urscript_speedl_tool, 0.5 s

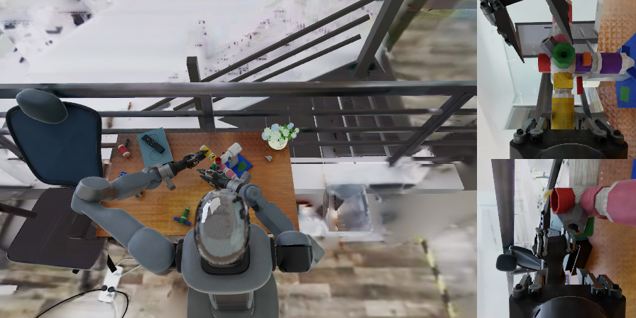R -184 1187 570, -79 34 50, 25 94 -24, 44. L -160 1205 691, 87 -1 49, -1 100 3, 34. Camera 1370, 0 88 48, 100 0 0

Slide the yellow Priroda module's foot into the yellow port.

speedl(in_tool([0.000, 0.000, 0.000, 0.00, 0.00, 0.00]), a=5) # right
rq_move(144) # right
speedl(in_tool([-0.002, -0.004, -0.002, 0.01, 0.00, 0.00]), a=5) # left
rq_move(142) # left
